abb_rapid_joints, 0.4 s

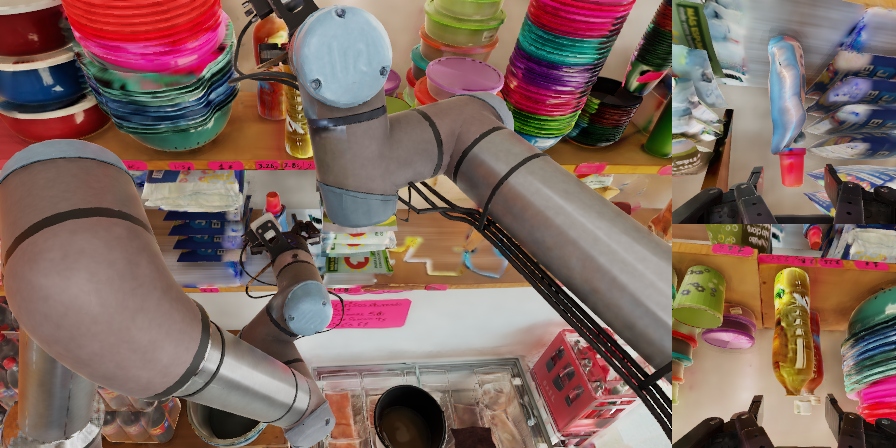R joints 117 -100 98 -154 -110 9, 505 -3 600, 92 8 -38, -9 100 0, 60. L joints 27 -67 132 -197 -22 -45, 555 62 208, 94 20 -27, -21 98 0, 59. Camera -112 2 863, 71 -7 -70, -5 -100 5
T_ROB_R: MoveAbsJ [116.7,-100.3,97.8,-153.5,-109.7,9.4], vmax, fine, tool0;
T_ROB_R: g_MoveTo 60.3;
T_ROB_L: MoveAbsJ [27.2,-67.0,132.1,-196.8,-21.9,-45.1], vmax, fine, tool0;
T_ROB_L: g_MoveTo 59.2;

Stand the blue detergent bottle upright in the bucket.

T_ROB_R: MoveAbsJ [116.8,-100.2,97.8,-153.6,-109.7,9.4], vmax, fine, tool0;
T_ROB_R: g_MoveTo 60.2;
T_ROB_L: MoveAbsJ [34.2,-64.3,125.6,-199.3,-28.5,-37.4], vmax, fine, tool0;
T_ROB_L: g_MoveTo 59.6;
